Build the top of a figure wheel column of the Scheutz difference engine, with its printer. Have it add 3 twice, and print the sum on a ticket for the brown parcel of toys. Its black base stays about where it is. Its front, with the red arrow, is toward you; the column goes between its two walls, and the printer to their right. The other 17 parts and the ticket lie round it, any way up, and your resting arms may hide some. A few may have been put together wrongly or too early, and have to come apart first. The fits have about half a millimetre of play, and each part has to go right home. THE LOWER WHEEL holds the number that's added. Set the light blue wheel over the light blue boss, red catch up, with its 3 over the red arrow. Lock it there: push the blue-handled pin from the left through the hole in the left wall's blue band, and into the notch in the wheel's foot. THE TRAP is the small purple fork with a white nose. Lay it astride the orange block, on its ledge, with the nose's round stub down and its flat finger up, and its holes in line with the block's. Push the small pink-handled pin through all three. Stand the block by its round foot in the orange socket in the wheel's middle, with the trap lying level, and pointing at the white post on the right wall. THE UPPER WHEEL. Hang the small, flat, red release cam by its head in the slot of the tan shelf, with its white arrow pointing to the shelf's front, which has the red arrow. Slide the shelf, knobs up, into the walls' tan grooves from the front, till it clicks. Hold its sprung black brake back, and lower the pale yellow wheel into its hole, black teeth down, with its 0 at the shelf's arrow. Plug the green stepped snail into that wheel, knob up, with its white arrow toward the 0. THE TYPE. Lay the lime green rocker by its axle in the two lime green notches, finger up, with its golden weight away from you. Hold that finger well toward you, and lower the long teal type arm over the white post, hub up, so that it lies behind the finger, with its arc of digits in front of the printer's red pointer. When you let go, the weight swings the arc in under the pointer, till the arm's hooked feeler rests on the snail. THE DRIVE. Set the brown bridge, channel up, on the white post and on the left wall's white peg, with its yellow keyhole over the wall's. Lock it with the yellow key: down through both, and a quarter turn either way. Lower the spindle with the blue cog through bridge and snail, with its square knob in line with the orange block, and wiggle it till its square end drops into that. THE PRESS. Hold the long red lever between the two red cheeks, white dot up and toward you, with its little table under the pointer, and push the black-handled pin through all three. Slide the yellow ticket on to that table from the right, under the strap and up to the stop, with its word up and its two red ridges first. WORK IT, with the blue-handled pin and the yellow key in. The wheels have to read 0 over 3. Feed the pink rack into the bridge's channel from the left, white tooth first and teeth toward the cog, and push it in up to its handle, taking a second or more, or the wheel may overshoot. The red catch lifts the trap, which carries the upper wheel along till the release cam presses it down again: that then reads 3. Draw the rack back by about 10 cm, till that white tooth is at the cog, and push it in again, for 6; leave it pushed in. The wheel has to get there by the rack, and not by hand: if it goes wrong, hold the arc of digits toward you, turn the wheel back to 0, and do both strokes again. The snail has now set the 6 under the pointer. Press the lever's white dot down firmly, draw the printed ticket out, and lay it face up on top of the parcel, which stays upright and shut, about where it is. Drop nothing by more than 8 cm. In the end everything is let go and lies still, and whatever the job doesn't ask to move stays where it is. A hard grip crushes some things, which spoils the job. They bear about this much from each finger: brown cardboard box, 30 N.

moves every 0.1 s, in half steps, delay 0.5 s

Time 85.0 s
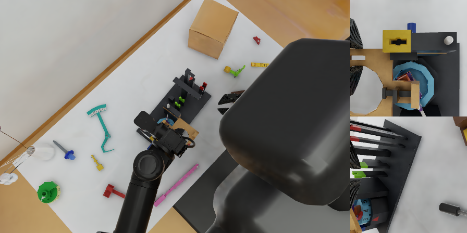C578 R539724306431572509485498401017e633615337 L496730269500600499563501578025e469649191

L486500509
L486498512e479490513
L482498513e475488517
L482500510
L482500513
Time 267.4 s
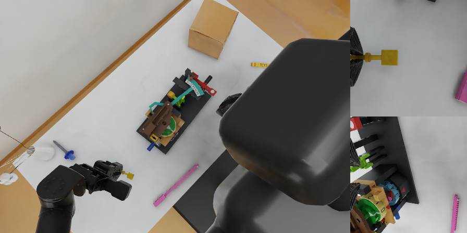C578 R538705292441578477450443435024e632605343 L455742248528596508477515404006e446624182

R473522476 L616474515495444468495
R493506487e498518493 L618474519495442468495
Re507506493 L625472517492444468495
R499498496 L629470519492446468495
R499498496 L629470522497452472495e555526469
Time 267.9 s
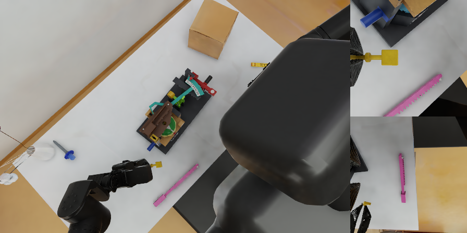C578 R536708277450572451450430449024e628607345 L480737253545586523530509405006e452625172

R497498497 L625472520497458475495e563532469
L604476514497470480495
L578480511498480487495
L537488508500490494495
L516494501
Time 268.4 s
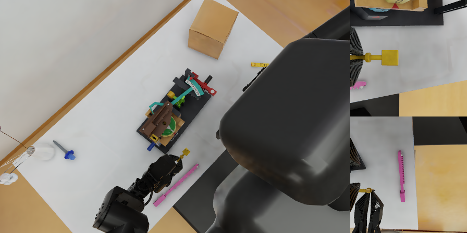C578 R536709276451571450450430450024e627611344 L510730259550575544573491433006e460628165

L500500500
hold
R494508494
R488516489
R487518488
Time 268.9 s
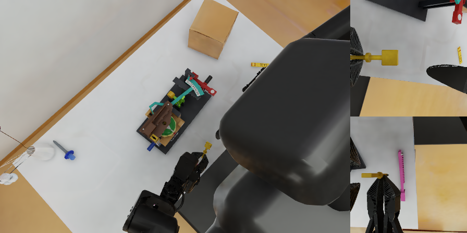C578 R536709276450571450450430449024e626612344 L526726262549570551582482445006e469632162

R488516489
R491516489503500500500
R493516490
R494514489
R494514492
R493512493
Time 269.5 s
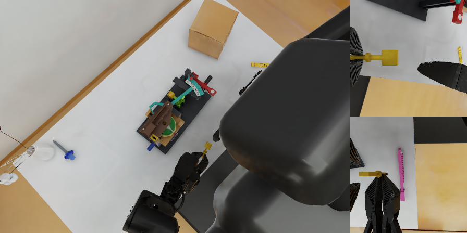C578 R533712273450571450451429449024e625615343 L526726262549570551582482446006e469632162

R496510493
R497510494
R499510496
R497510497
R497508497
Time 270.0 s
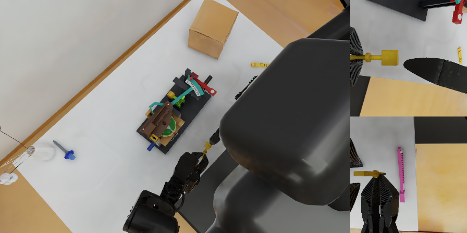C578 R530715271450571451451430448024e622619342 L526726262549570551582482446006e469632162

R499506496
R499508496
R499510496
R499510496
R499508496
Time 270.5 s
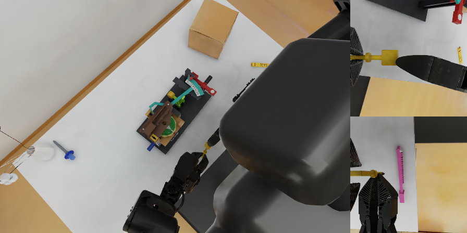C578 R529716270450571451451430448024e621621342 L526726262549570551582482446006e469632162

R499508496
R499508496
R499510496
R499508499
R500504500500500500475
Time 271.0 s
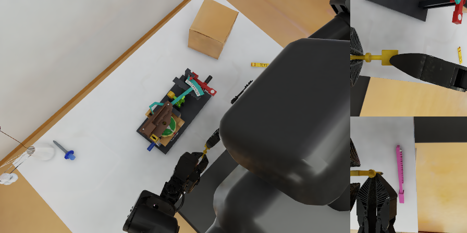C578 R528718269450571451451430448024e620623341 L526726262549570551582482446006e469632162

R503502500500500500475
R503502500500500500484
R501500499500500500493
R501500499499500499493
R501500499499500499493
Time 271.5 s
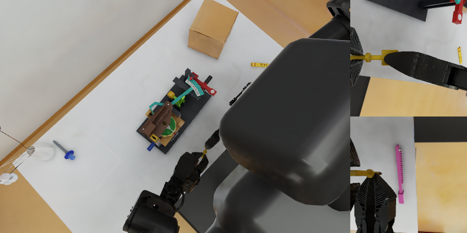C578 R528719268450571451451430448016e619624341 L526726262549570551582482446006e469632162

hold
hold
hold
hold
L500500500500500500516
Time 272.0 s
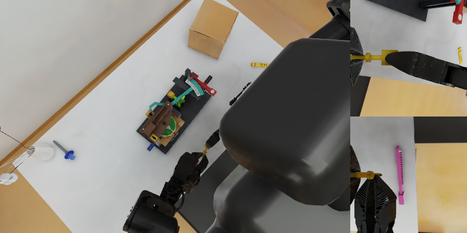C578 R528719268450571451450430448007e619624341 L526726262549570551582482446006e469632162

L500500500500500500516
L500500500500500500513
L500500500500500500506
hold
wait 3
L487484488
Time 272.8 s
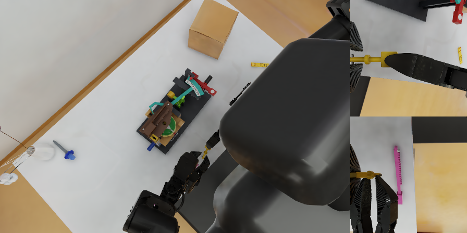C578 R528719268451571450450430449007e619624341 L526726262549570551582482446020e468632161

L476466476
L465456467
L464448462
R465480505513500496493 L437476479
R429458510524500490493 L412504496
R395432508535500489493 L379518508
R425450503527500492493 L415514507
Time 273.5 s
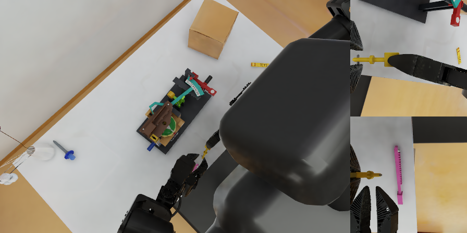C578 R528719268451571450450430449007e618625341 L522720258549570551582482446021e464626160

R416442494527498492493 L407514510
R448468505524498490493 L443508504
R414440495530498495493 L405514509
R451468508528500488493 L443508504
R414440489531496491493 L405514512e502514507
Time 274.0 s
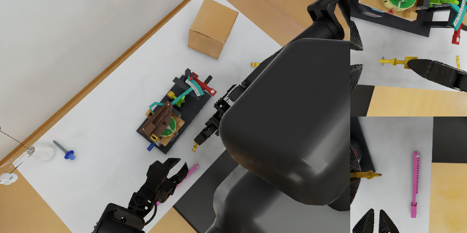C578 R514711272461587471442452434007e605632340 L501719256550570551582482445021e457617159

R403442515546500481493 L387514511
R370420494541496487493 L352520513
R407462499527498492493 L357518515
R438498498514498500493 L362518517
R479514502507498498493e462476505 L389514515
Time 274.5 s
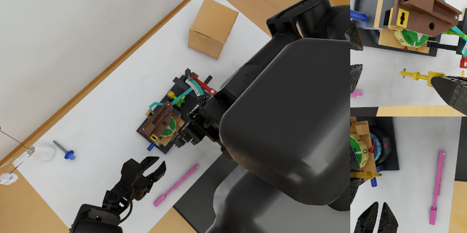C578 R501703276473596497437480425007e582639335 L485721257551570550581481444021e455618162

R494504500e473472516 L411508514
R497498506 L453504508
L482500505
hold
hold
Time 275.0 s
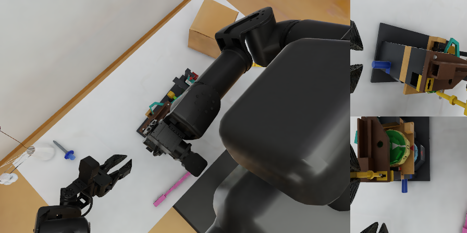C578 R481695275480597516438500422007e554639327 L451726260550570551582482445021e455625168

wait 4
R500504503
R499508504
R499508504
R499508504499502501493e490480516
R497508503e488476519
R497502509
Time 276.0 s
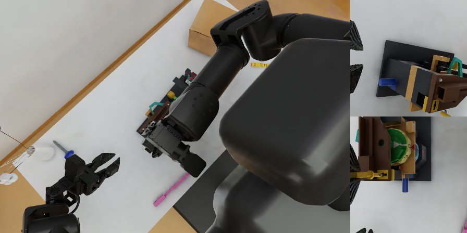C578 R481695275479596517438500421007e551636329 L447726261549570551582482446021e454628172

hold
hold
hold
hold
R499504501
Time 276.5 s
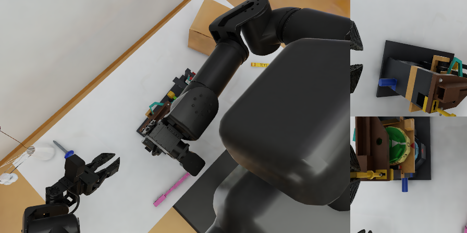C578 R481697276479596516438499422007e550634331 L447726261549570551582482446021e454628172

R499508501
R500508500
R500508500e492486509
R501510499e487482510
R497506503
R500508500
R501512499
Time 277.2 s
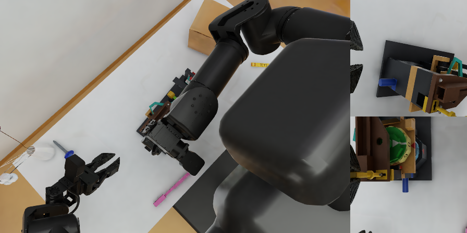C578 R481698276479596516437499422007e550633332 L447726261549570551582482446021e454628172

R501510499
R501510499
R501510499e493490504
R501512499e492490506
R500506500
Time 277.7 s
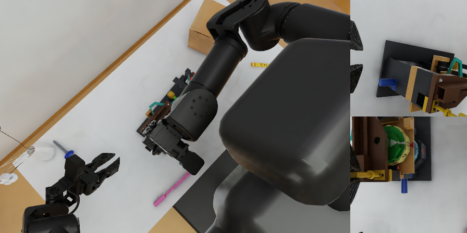C578 R481701276478596516437499422007e549631333 L447726261549570551582482446021e454628172

R501506499
R501508499
R501510499
R501508499
R501508499
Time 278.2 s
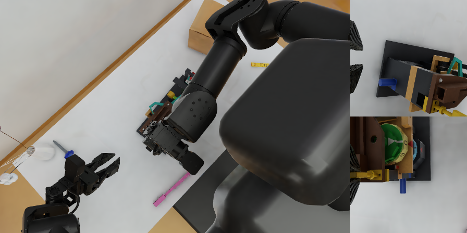C578 R481703276478596516437499422007e548630333 L447726261549570551582482446021e454628172

R501508499
R501510499
R501510499
R503508500500498497493e496494501
R503508500e494494503
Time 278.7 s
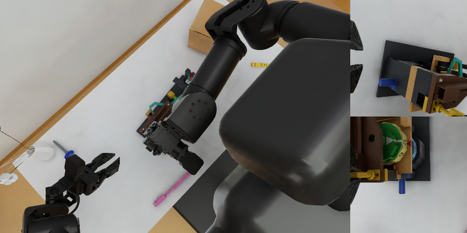C578 R481705276478596516437499422007e548631333 L447726261549570551582482446021e454628172

R503504500
R504504501
R503504500
R503504500
R503504500
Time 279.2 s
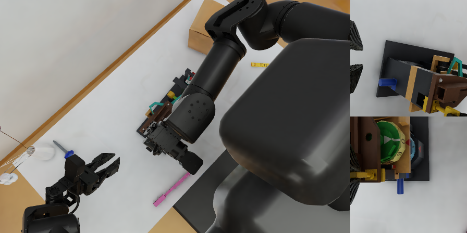C578 R481706276479597516438499422007e548630333 L447726261549570551582482446021e454628172

R503504500
R504504501
R504504501
R503502500500488500514
R500500500500476500500
R499500501500468500500
R496498504501464501493
R497498509503464500490
R497498509503464500492
R496498507501462501500e496480513
R497498506501462501500e496482510
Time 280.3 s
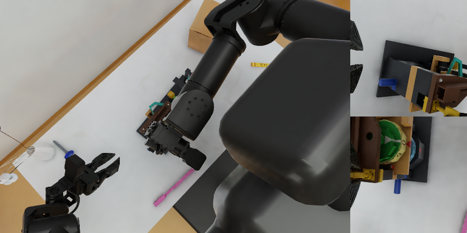C578 R481707275477597511451498413019e547627335 L447726261549570551582482446021e454628172

R496498504500464500500
R493496504501464501500
R493496504503462500500
R496498504503462500500
R494496503501462501500e489486500
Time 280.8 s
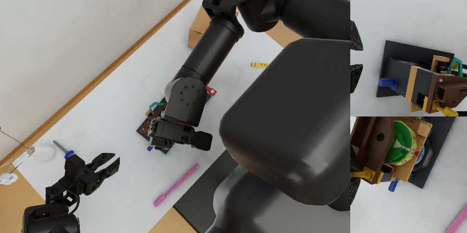C578 R481707275474597503484499401009e544619339 L447726261549570551582482446021e454628172

R497498503501462501500e491490497
R494498497500464500500
R496496499501462501500
R494496500501462501500
R499498501501462501500
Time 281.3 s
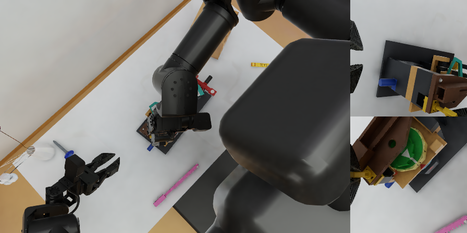C578 R481707276475597494520499402009e541612340 L447726261549570551582482446021e454628172

R496498501501462501500e490490496
R500498500503462500500e491492495
R499496496500470500500
R497496497500474500500
R499498501501486501500
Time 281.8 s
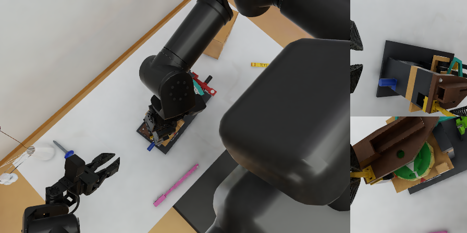C578 R480707275478596485552498415009e537608340 L447726261549570551582482446021e454628172

hold
hold
hold
hold
R500500500500500500514 L483508497499508513511
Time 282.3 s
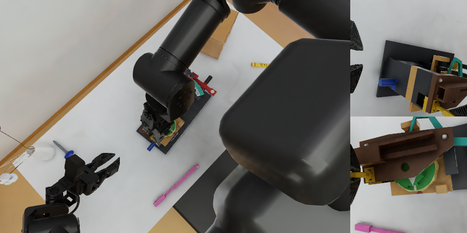C578 R480706275483597481572499430009e535604339 L447726261549570551582482446021e454628172

R500500500500500500514 L467516494499514524511
R503486503500500500511 L455518492501524537508
R506470506 L449522487499530547500
R504452513 L449518490500534552500
R503444514e516488518 L456516491498536554500
